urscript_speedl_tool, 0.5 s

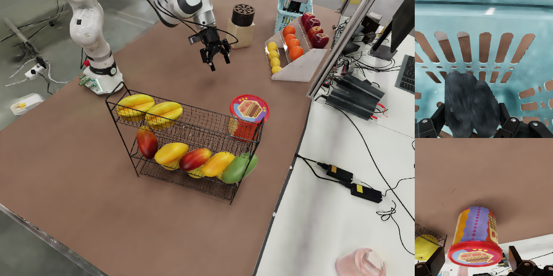R 105 638 856, 42 77 -48, 76 0 65, 86. L 634 801 1588, -16 86 -48, -97 -4 24, 75. Camera 871, 5 81 58, 100 -6 0

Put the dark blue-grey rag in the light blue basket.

speedl(in_tool([0.000, 0.000, 0.000, 0.00, 0.00, 0.00]), a=5) # right
rq_move(0) # right
speedl(in_tool([-0.012, 0.001, 0.021, 0.00, 0.01, -0.01]), a=5) # left
rq_move(151) # left
